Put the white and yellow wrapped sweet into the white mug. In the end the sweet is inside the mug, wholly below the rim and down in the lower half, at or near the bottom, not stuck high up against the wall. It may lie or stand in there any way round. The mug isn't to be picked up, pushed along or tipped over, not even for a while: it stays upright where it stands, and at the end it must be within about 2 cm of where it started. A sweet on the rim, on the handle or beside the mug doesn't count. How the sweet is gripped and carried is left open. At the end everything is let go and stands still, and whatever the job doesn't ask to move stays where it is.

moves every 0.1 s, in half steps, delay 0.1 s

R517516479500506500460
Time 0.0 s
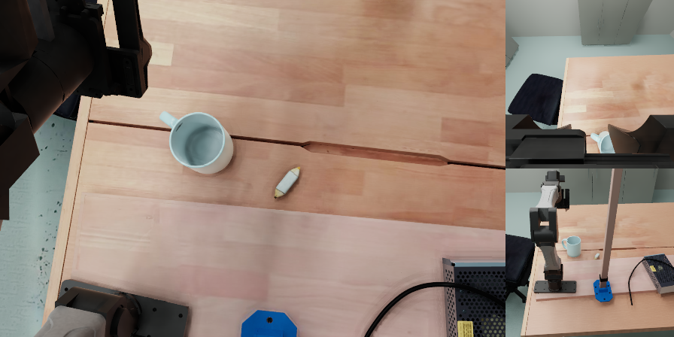C582 R448627297514568572598499482074

R534530461498512501460
R530532460498510501471
R534550450493512503493
R534560448491512504508
R541570440491514504500
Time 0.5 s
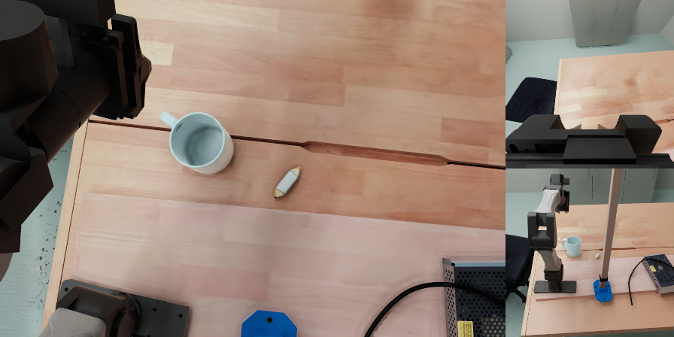C582 R453628291520566572597499474032

R545570437491516504500
R543568438493516504500
R542566442493514504500
R542568442493514504500
R542568444493514504500
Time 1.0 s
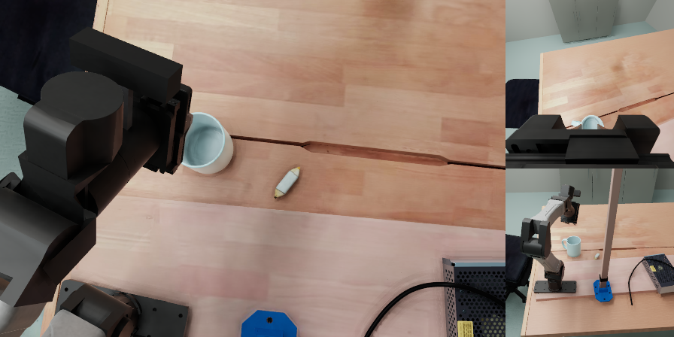C582 R464639278529569566591500459031

R540568443493514504500
R539570445493514504500
R539572445493514504500
R539572447493512504500
R539574447495512503500
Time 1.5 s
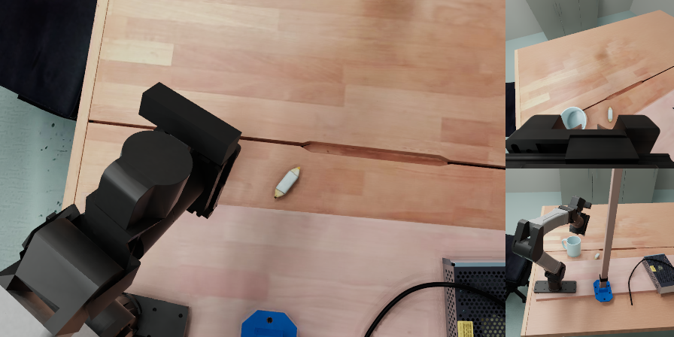C582 R475651265538572558583501445031

R538572451495510503500
R535570457495510503500
R523554472
R518556484
R511558488497498505500
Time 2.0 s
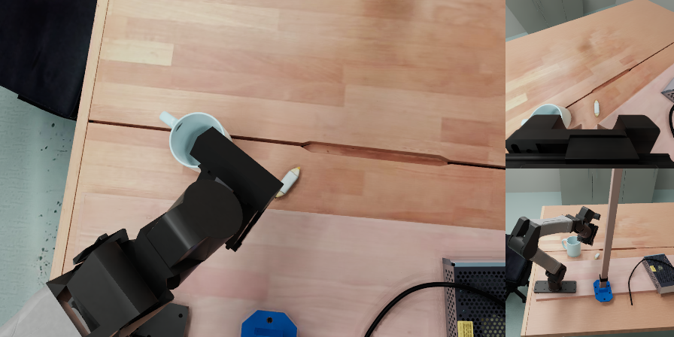C582 R483659258544572554578500437031

R509562488497498505500
R505558487496498507500
R504552491497498505500
R502546490497498505500
R498546491497498505500
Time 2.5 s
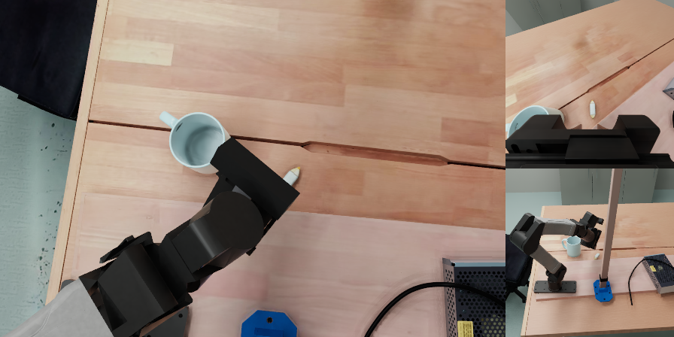C582 R486664257544572553577500436031

R496546489494498507500
R497546487494498507500
R495546487494498507500
R491542488494498507500
R486538491494498509500
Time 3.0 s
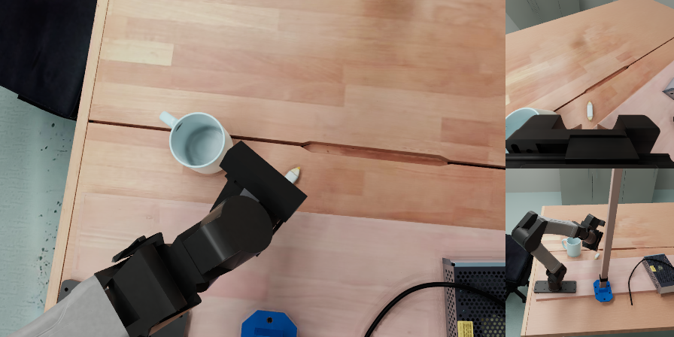C582 R488667256545572553576499435031

R486534491496498509500
R484534490496498509500
R484532490494498509500
R482534490494498509500
R484530490494498509500
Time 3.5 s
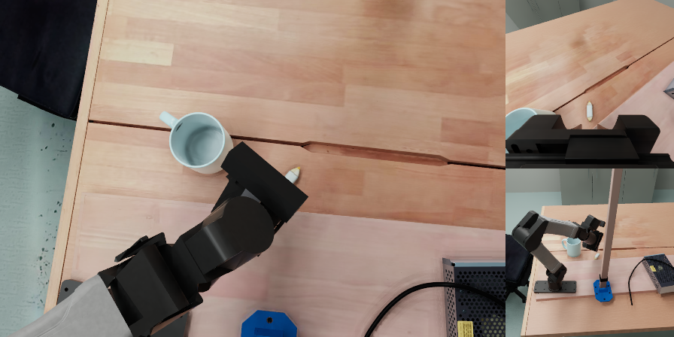C582 R488668256545572553576500435031

R489520493497498505500
R497506497
hold
hold
hold
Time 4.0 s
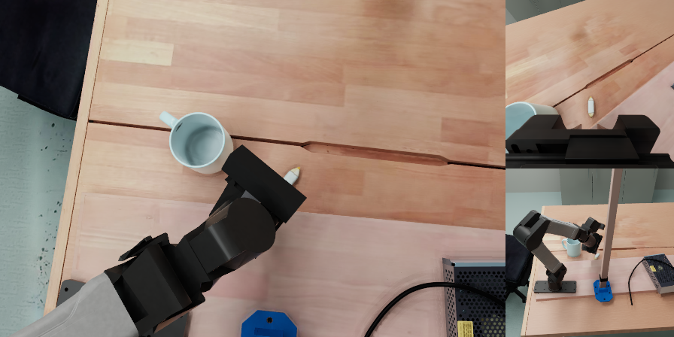C582 R486671255542574552577501436031

hold
R510516510506500493500
R522530521513500489500
R520528521511500488500
R527522527513502487500
R536506531517502481500
R537508533519502482500
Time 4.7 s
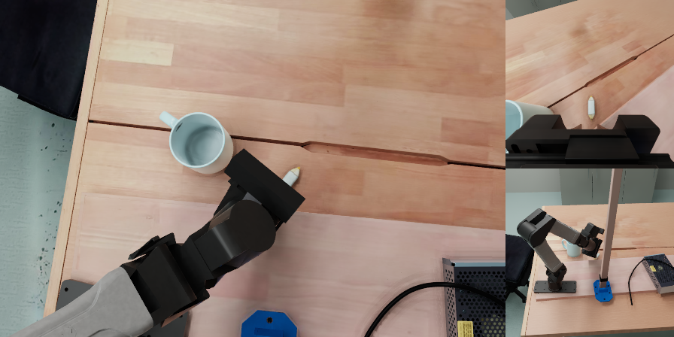C582 R488679256545571555577500437031

R529510527515502487500
R525504526512502491500
R523500526510502492500
R519500523508502494500
R512500517507502496500
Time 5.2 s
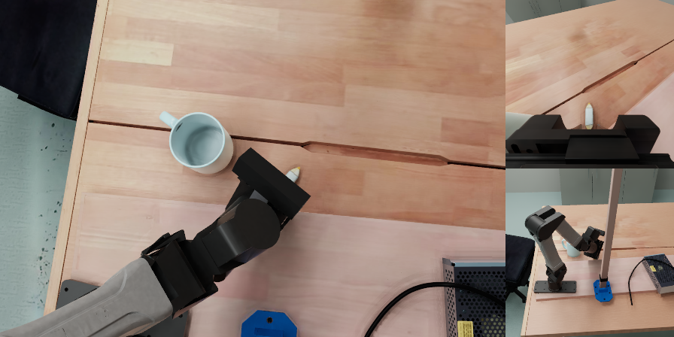C582 R491682259547567557577499437031

R509504512507502497500
R507508512505502497500
R506508512
R504504509
R501500506
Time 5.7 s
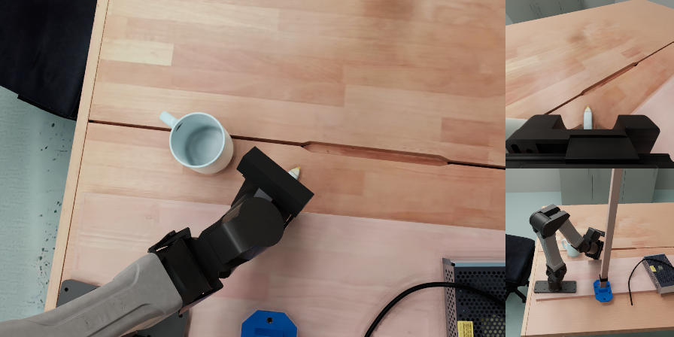C582 R493684260549565558577498437031

R499500506
R499500506
R499498506
R499500506
hold
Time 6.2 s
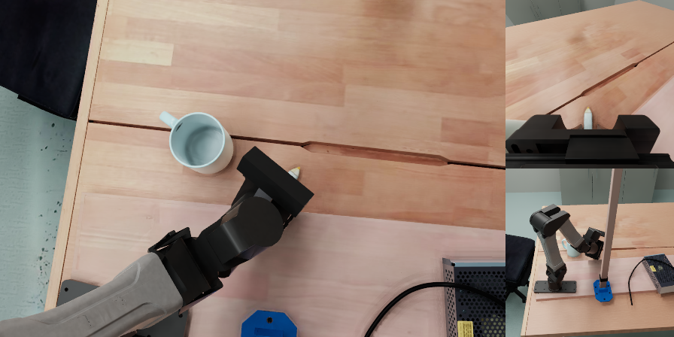C582 R493684261549565559577499437031

hold
hold
hold
hold
R500500498500502500475
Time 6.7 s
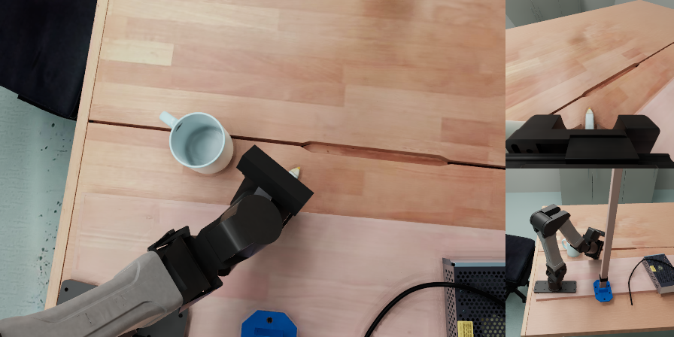C582 R493684261549564559577500436031

R502500499500502500475
R502500499500502500489
R500500498500500500495
R500500498500500500495
R500500498500500500495
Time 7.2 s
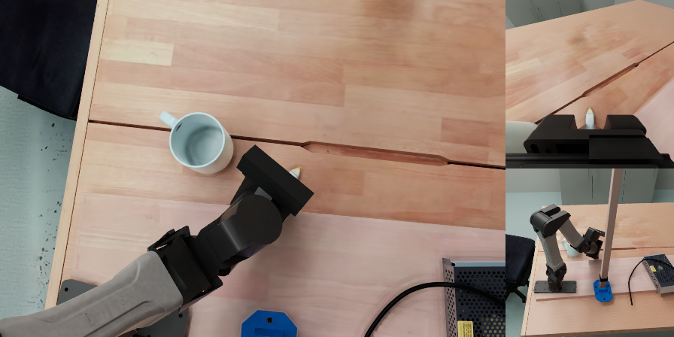C582 R493684261549564559577500436012

R498470500495500503490
R494440501490500508490
R482408506478498517490
R473388512470496524490
R449398507460498532490
R424426491449500542490
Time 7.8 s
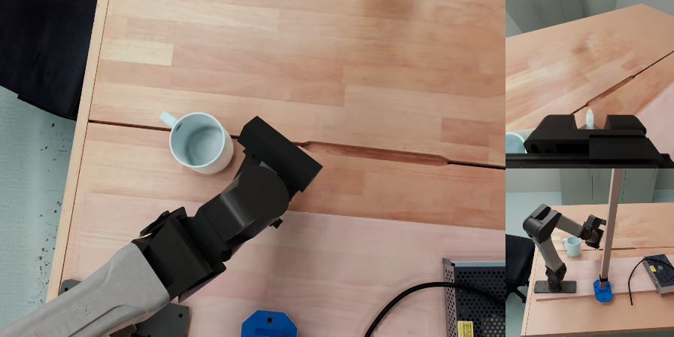C582 R494665268545570556579498439012

R402448479444502549490
R397458474439504550490
R395468476442504546490
R399472475445506541490
R414476472453506534490
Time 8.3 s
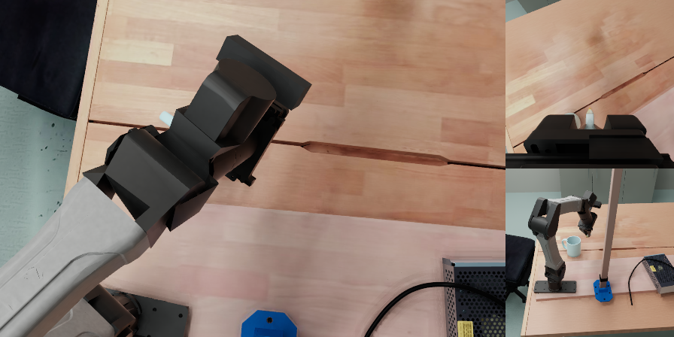C582 R481654273528588538581499442012

R428482473463506526490
R440486476471506520490
R447486482476506515490
R457486490483504512490
R468484495488504509490
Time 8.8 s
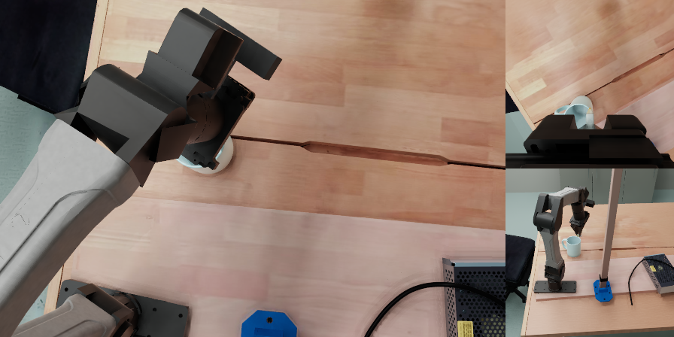C582 R469653273516597521581499442012

R474484496490504506490
R478484499490504506490
R478484499491502504490
R480484499491502504490
R482484498493502504490
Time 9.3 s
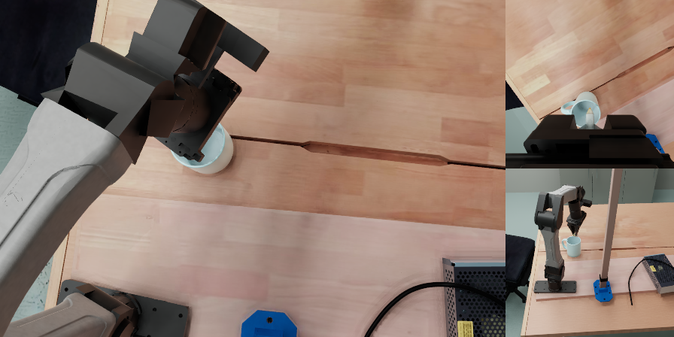C582 R465652274513598516581499441012

R488484497495502503490
R493486496
R495486495
R497486495
R497486495
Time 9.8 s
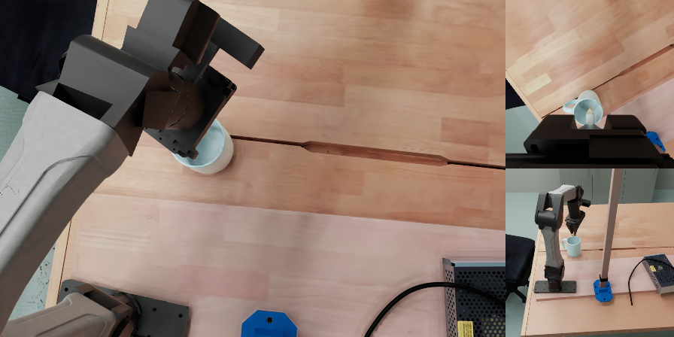C582 R463652274512598514580499440012

R497486495
R497488497
R499492498
R499498498
hold
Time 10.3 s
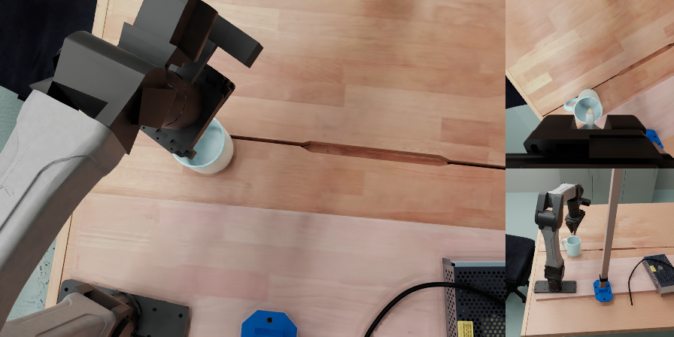C582 R463650274512598514580499440012

hold
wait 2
R498528501
R494556501500498502490
R494556501
R495562503
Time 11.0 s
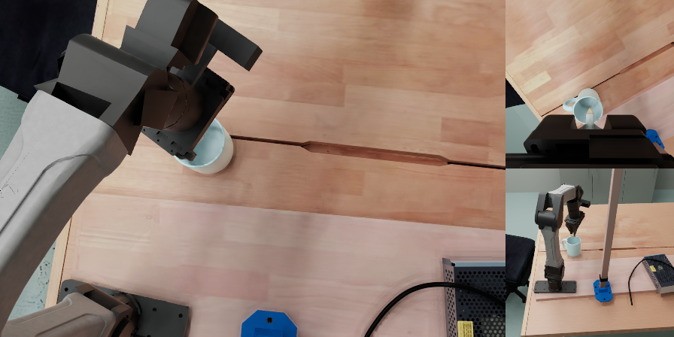C582 R462655272510599510580498441012

R501558513
R501560513507500497490
R502546511
R503538513506500499490
R505534513507500497490
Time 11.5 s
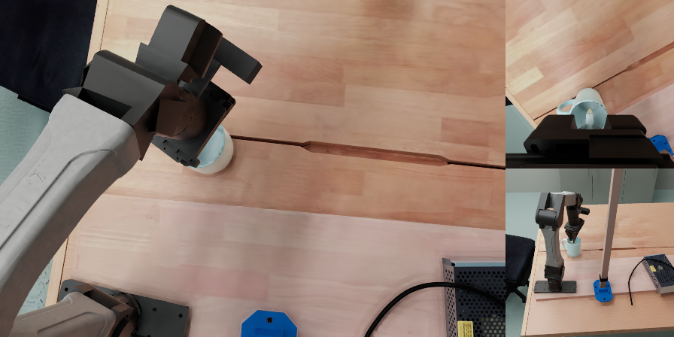C582 R462662272510599510581498441012

R502538509
R499538504
R501532504
R501530506
R499532504
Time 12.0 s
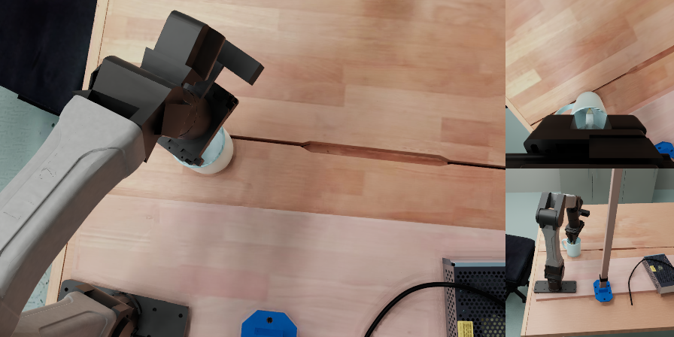C582 R462666273510599511581498441012

R500534502
R500528502
R500520502
R500514502
R500514502
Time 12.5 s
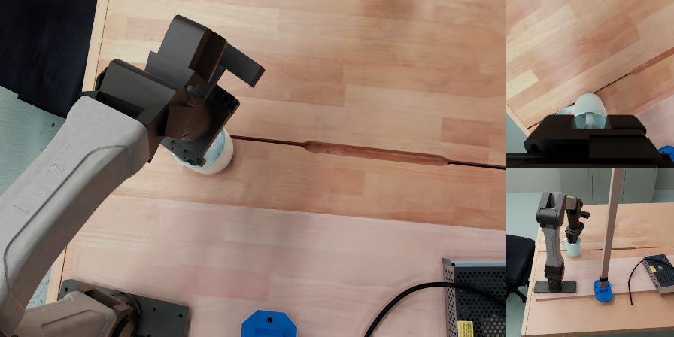C582 R462669273510599511581498441012

R500514500
R498514500
R498510500
R500506502
R501502504
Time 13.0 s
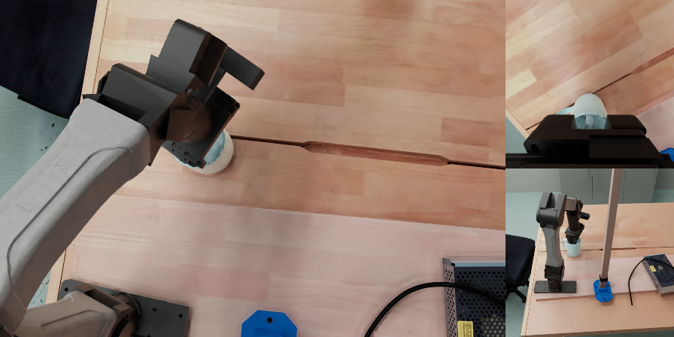C582 R462671273511599512581498441012

hold
hold
hold
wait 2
R499500498500500502514
R499498498500500502513
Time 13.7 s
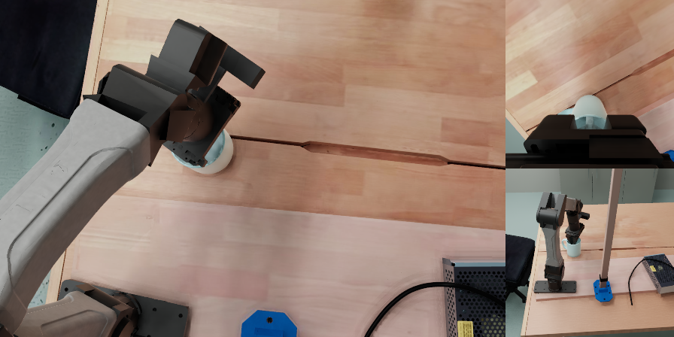C582 R462671273511599513581499441013

R499498498500500502512
R499500498
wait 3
R499476498
R499452498
R497406497
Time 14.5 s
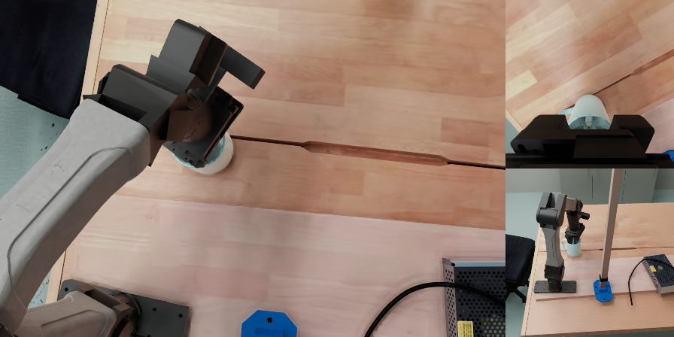C582 R462670273511599512581498441025

R500364502
R481354475
R457362439
R453410430
R465448449493500503500
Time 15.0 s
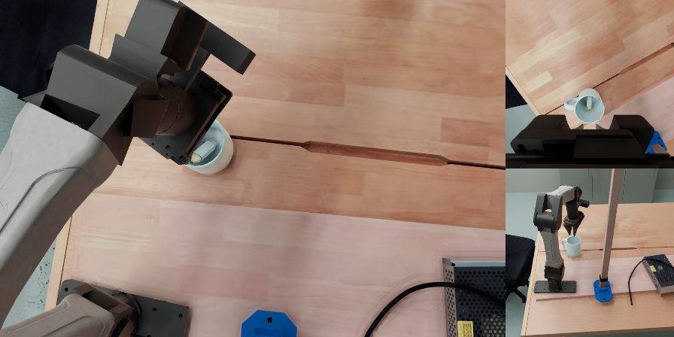C582 R459648269512598515581499441025

R485476476495500503500
R494484492
R497484497
R498484500
R500484502
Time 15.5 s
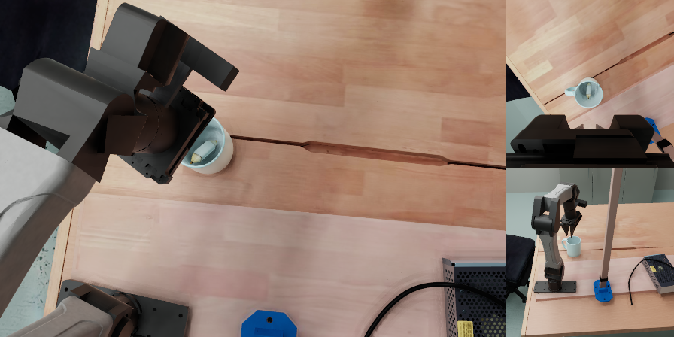C582 R457647266510599511581499441025

R501488504
R500492502
R500496502
R500496500
hold
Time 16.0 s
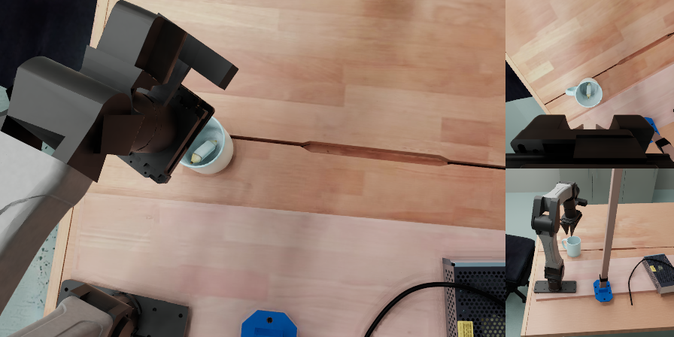C582 R457646266510599512581499441025

hold
hold
hold
hold
hold
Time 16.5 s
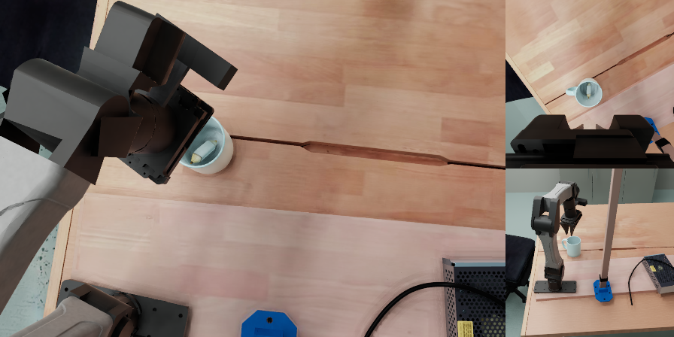C582 R457645266511599513581499441025

hold
hold
hold
hold
hold
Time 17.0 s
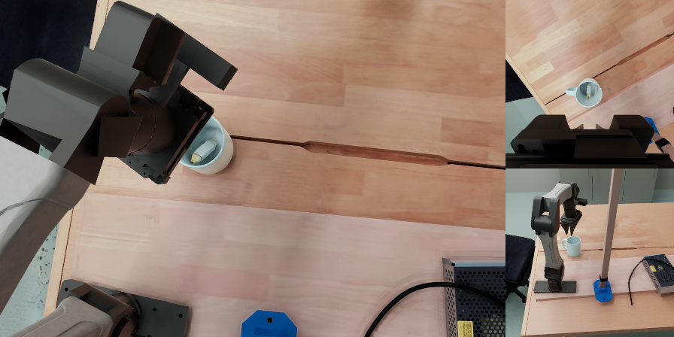C582 R457645266511599513581499441025

hold
hold
hold
hold
hold
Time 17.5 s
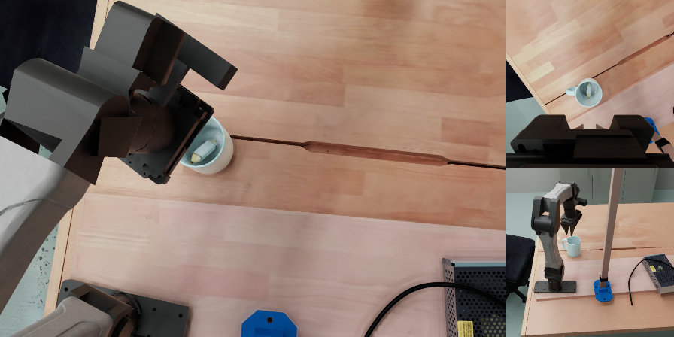C582 R457645266511599513581499441025

done
